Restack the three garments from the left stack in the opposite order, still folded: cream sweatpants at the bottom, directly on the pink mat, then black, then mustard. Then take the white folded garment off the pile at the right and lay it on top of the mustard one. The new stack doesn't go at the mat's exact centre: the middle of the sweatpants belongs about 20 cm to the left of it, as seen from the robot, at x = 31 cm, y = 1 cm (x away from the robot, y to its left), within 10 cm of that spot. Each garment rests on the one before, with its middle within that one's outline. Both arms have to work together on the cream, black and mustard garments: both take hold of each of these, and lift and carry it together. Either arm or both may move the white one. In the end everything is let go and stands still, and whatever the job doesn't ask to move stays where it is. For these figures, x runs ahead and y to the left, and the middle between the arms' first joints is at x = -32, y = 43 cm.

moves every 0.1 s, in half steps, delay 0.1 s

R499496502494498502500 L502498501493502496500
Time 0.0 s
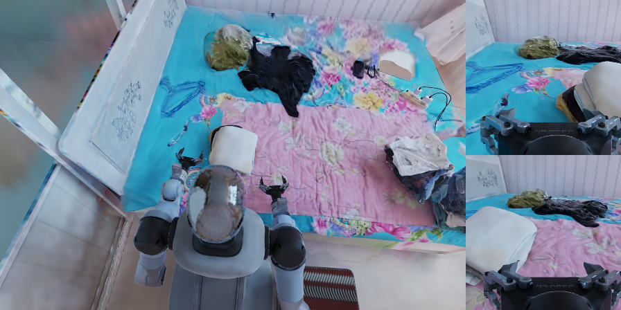C559 R555792396495527596600497506104e558766234 L450791434523527593597501476104e423783277

R497494505487498506500 L504494501483502492500
R490482517482496509500e554516537 L510478508477504486500e469504552
R485478527478496510500e566528559 L518470514472504483500e382478582
R478476539477494508489 L524470518471506485488
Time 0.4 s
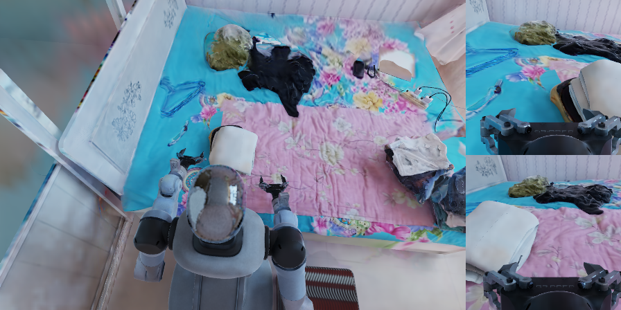C559 R553792398491541591600505507104e568768242 L452790435528540587596485476104e413781286

R470478548478494510489 L536476517467510486488e309410636
R468480557478496510479e713472647 L542484517465508485476e353406642
R466494557474492505484e716442673 L541484522463508485482e396410643
R465504562471492506476e660440682 L542484526463508485473e435422634
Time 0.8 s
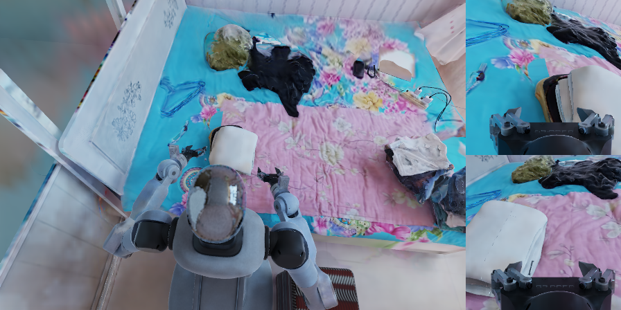C559 R546789407483555582598516509082e591769265 L461787437539556573591466477079e388768308

R472504564472494506484e601448671 L536482532470506488482
R488496545488498501490 L520490521483504492489
R487500537488498503488 L517494518483502492486e488464553
R480510533483496507490e524472580 L524500512478502489488e485454558
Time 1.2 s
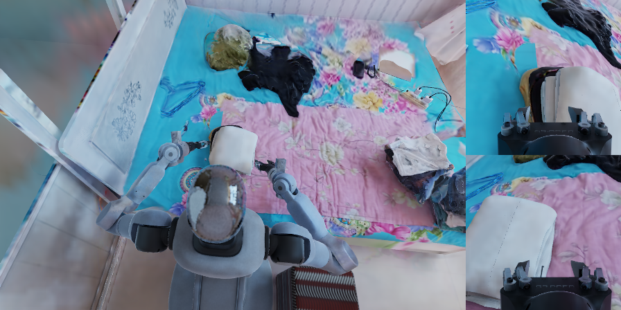C559 R540790415478566572597522509064e609761291 L468786440548564560587454481059e382759326

R488502541487498504493e527464582 L516494520481502493492
R494506533487498504500 L513500515481502493500
R492506525487498506500 L512500513483502492500e490462540
R496506522488500503500e512474544 L510500512488502493500e487460535
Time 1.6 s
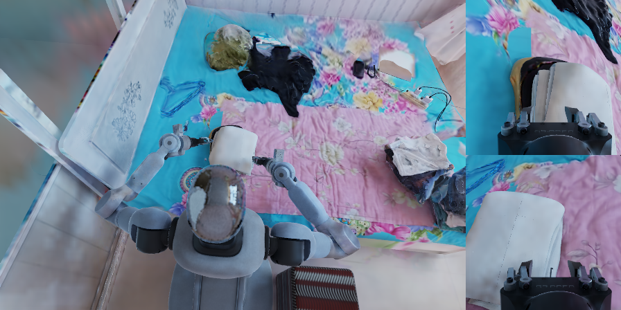C559 R537791421474572565596527509057e612756302 L471785442552568551583447486051e381753335

R496506516490500503500e515470539 L503500512490502494500
R500504516492500502500 L505502509490502494500
R500508515490498503500 L507502509488502493500e493466527
R495510514490498503500e512472534 L508504506486502494500e490456530
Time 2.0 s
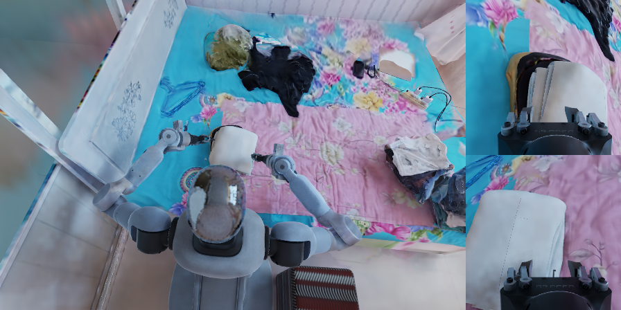C559 R536792423471576558595531508057e614752310 L474786443558569543579440490051e379747340

R499508513492500502500e515466531 L498504509489500497500
R502502508 L498502507
R503500503 Le495488505
Le495490504
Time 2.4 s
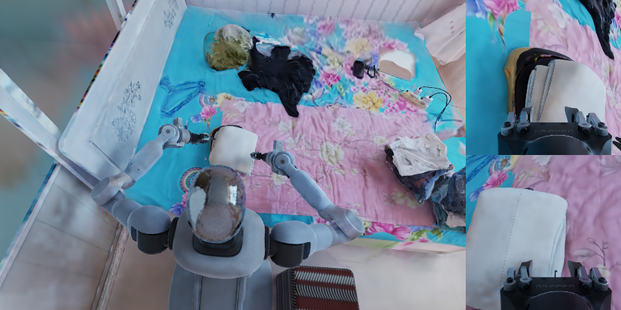C559 R535793425470578555595532507057e615748314 L474787444559571539579439493051e379742344

hold
hold
hold
hold
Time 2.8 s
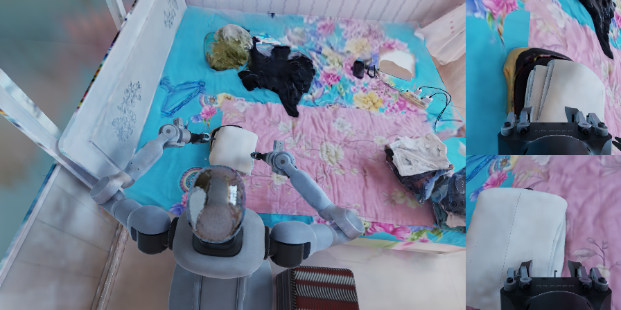C559 R535793425470578555595532507057e615748314 L474787444559571539579439493051e378741344

hold
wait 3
R493516512 L512516507
R486534523498500501500 L525532514
R482540524e493494529 L533538514e515496525
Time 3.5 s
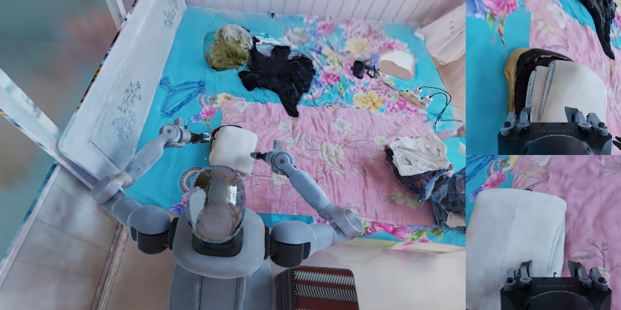C559 R534796427470578555595532507057e614748316 L476789446559571540579439492051e379741345

R486536523e502482529 L528536513e509484526
R495526518 L516526512
R495518512 L513518509
R493510506500500500460e509476516 L509508504499502498460e498478515
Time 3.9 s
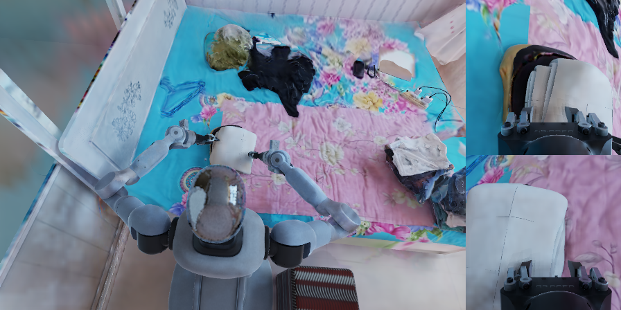C559 R532802431470578555595532507057e614747320 L480795448559571539579439493051e381740349

R495506504501500502460e515464517 L507502502499502498460e492468515
R500506500500498500460 L499502502501500502460
R500504500500500500471 L504502501501500502478
R506506500499500498483 L499498504500500500482
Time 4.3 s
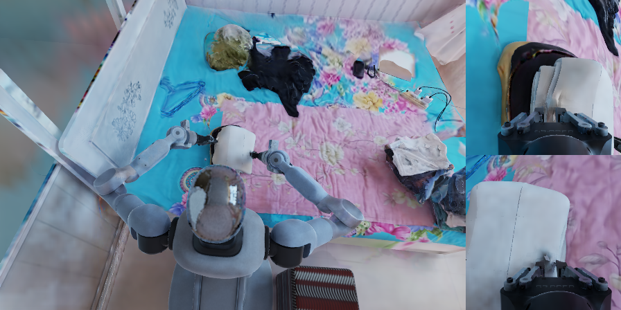C559 R530802431468577555594533508018e615743322 L481796448559571538578438493017e381737351

R506506500499500498483e507484509 L499496504502500499483e498486507
R506490498499502498483e510474512 L501480504502500499483e492474508
R504472499 L501464502
R502442499 L501434504
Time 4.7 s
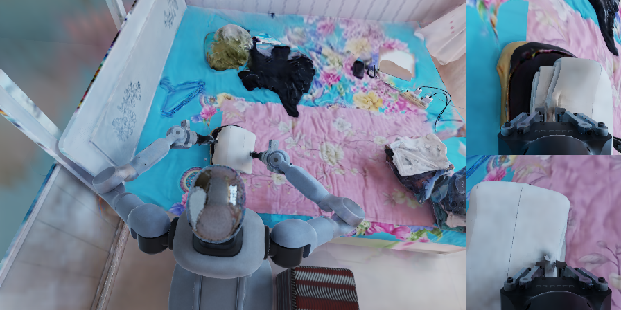C559 R531800431469578555594533507018e616740324 L481794447559571538578438492017e380734352

R500420500 L499412504
R501442504e512464513 L503430510e490466509
R501476504e509474510 L503466510e495478505
R501504498 L501496502
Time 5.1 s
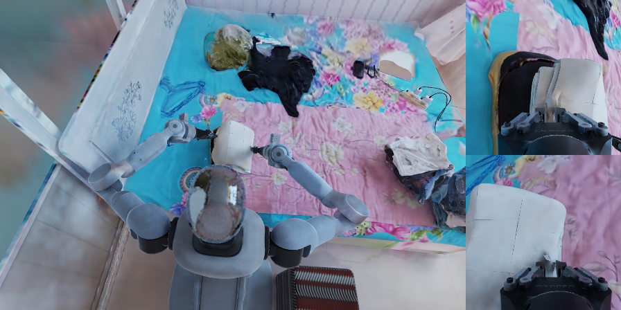C559 R531790431469577555594533507017e618736325 L481783448559571538579439492017e379730353

L501494502
L499492504
L499492504
L501494504
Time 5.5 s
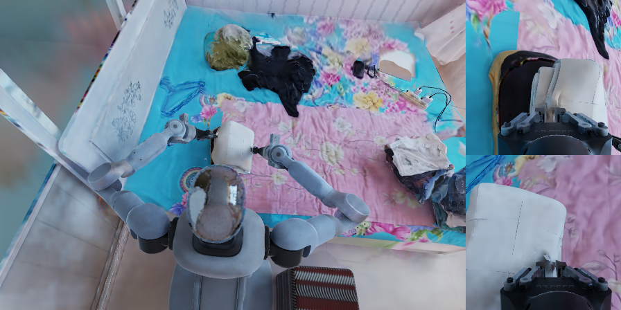C559 R531790431469577555594533507017e618735325 L481783448559571538578439492017e378729353

L499496502
L499496502
hold
hold
hold
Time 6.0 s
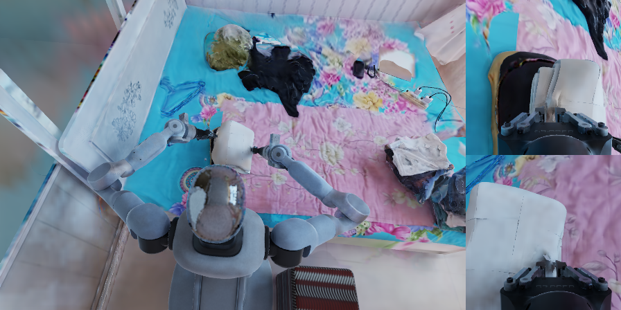C559 R531790431469577555594533507017e619734325 L481783448560571538578438492017e379729353

R532492502499498498490 L528492503499498498490
R559484504 L557484503
R556486507 L554486500501500498490
R554492508500498500490e524458483 L551492498501498496490
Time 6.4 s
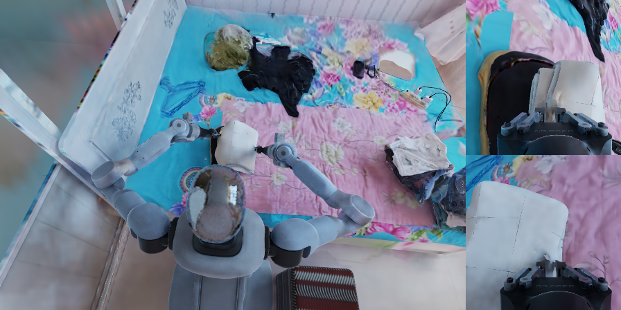C559 R538788431469578555594532508016e622730322 L488780448560569539577437493018e382730356

R562494508e527448478 L560498498e526498526
R584494510 L579498493498500494490e534500534
R556494507499500498490 L553498496
R554494508500498500490 L553504496499500498490
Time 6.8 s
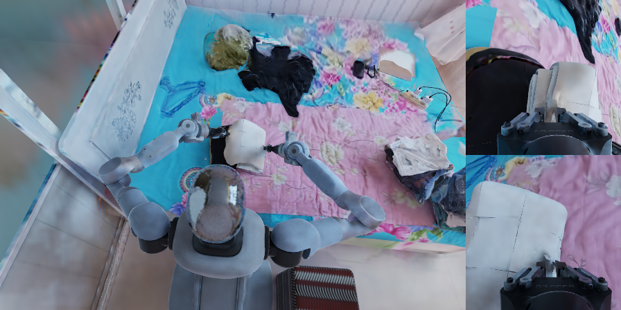C559 R553788432470579553595531508016e626723317 L499778450561567542575434495011e387731361

R549486511503494503490e514466484 L570510489497500497490
R564486513e516460481 L587508484496500495490
R540486510 L560510485498502499490
R539490508501496502490 L560514485498502499490
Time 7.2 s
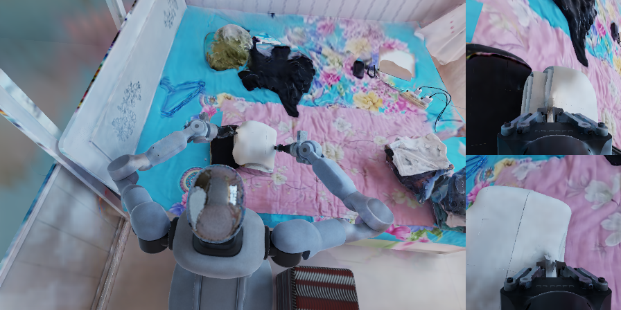C559 R565788433469579553595531509016e628717313 L511778450562566543574432497011e394733366

R546490510503494503490 L570516489499500496490
R566492513 L586514487
R542494509501496502490e506466498 L560518485497502497490
R540492510e503466503 L560518485e544528509
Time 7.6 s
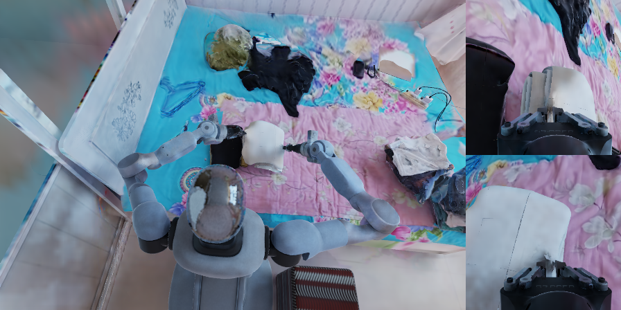C559 R577789434467579552594531512016e630712311 L523779450563564544572430498010e403736369

R549492513 L569522487497500497490
R566496513502496501490 L586520482496500495490
R542496511 L560518485
R541496512 L558520486499500496490
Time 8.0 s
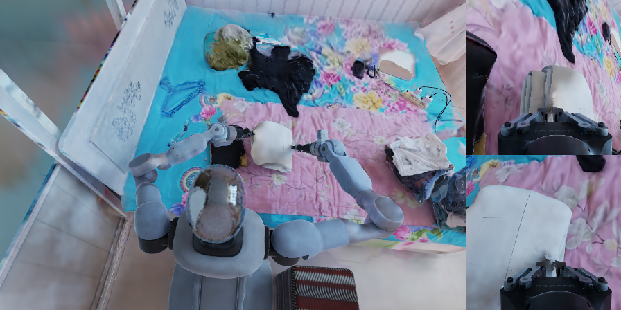C559 R589790435467579552594531514016e630708311 L535780450564562544570428499010e412740372

R547498512503496503490 L567526488
R560502513501496504490 L584530481497502497490
R542500511 L562524483
R539500514502496501490 L558528486498500499490e548524499
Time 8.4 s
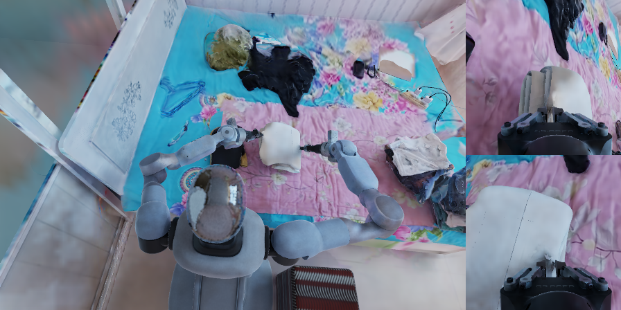C559 R600792435465579551594532515015e630707312 L546783451565561546568427500010e420742373

R544506517502494501490e494490524 L567534488e558526499
R556512516e491490529 L580536482497500497490
R539504514 L558526484
R535510515503496503490 L553538483
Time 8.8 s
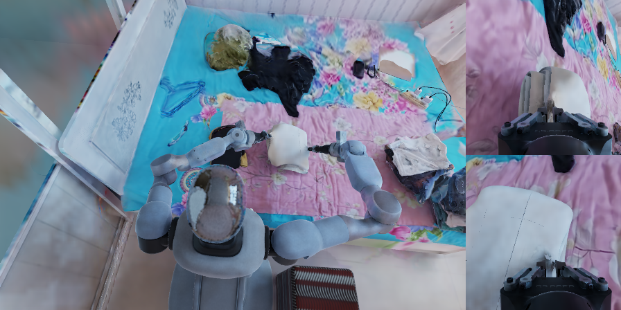C559 R613796436465579550594531516015e629706316 L558787451565559547567425502010e432746374

R536518517503494503490 L558546486498502501490
R542528511 L563548481
R534524509 L552544479498500501490
R518520512 L538542481
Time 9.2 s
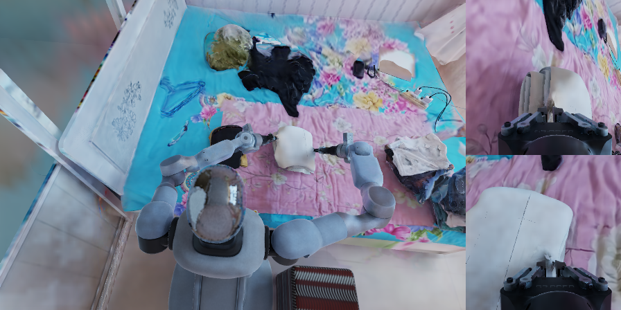C559 R621800438464579550593531518015e628707320 L566792451565559548566425502010e439747374

R507522509e489500528 L530542481e523498500
R500520508e489498526 L522538483e516494504
R502516508 L519530485
R505510509 L517522485
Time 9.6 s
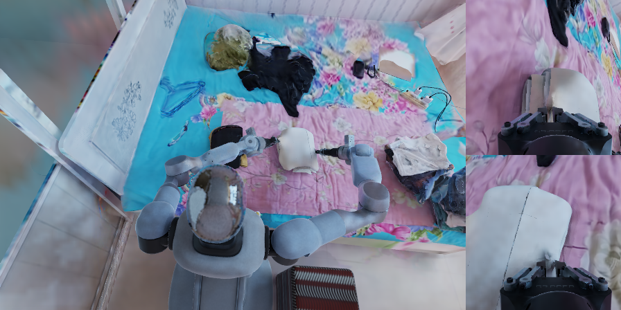C559 R624805438462578550593532519015e626708325 L570799451565559549566425503010e444747374

R502514506 L516522483
R503516503500498500490 L516524483
R503512503 L514526482
R501512504500500500514 L510524483
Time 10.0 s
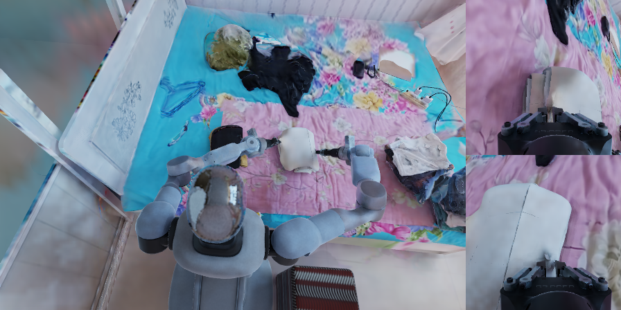C559 R625807439462578550592533520015e625709326 L572800451565559549566425503010e446747374

R501512502500500500512 L506524484e503494503
R497508503500500500520 L505522486499502502528e501492504
R490504503500498500513e496494509 L504512491499502502528
R488502503500498500508e496492509 L503508489499502502522
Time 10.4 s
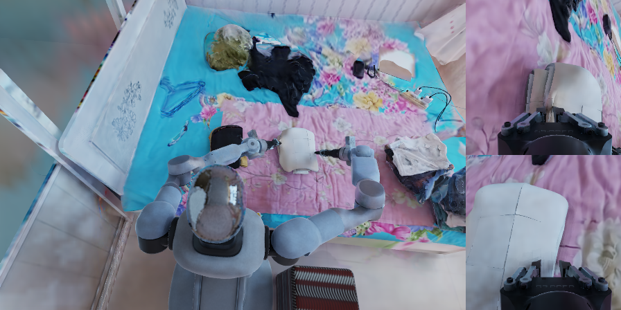C559 R626808439463578550593532519032e625710327 L572802451565559548566425503022e446746374

R488500503 L505508486499504502506
R489498505 L506510486
R489498505 L505510486
R490500503 L504508491
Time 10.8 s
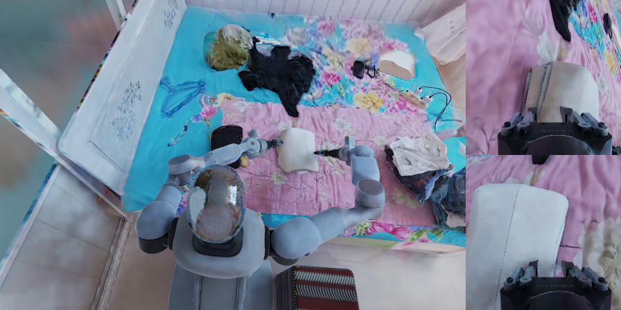C559 R626808439463578550593532520036e624709328 L572803450565560548567425503036e446746374

R494500500 L504506491
L502506493
L501504496
hold
